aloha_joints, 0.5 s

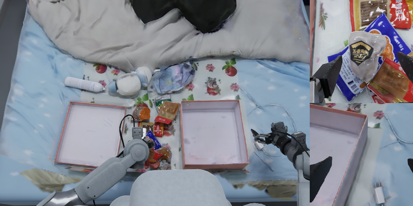R joints -96 50 62 107 26 -37 -36, 408 -432 212, 68 20 -70, 28 -96 -1, 100. L joints 51 -59 20 -110 -90 37 -73, 379 94 79, 34 -2 -94, -3 -100 1, 73. Camera 27 32 1365, 40 0 -92, -1 -100 -1
[0.890, -1.035, 0.352, -1.914, -1.576, 0.639, -1.275, 0.73, -1.670, 0.875, 1.077, 1.874, 0.446, -0.652, -0.620, 1.00]

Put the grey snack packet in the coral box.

[0.804, -0.991, 0.517, -1.805, -1.555, 0.508, -1.159, 0.68, -1.669, 0.875, 1.077, 1.874, 0.446, -0.653, -0.620, 1.00]
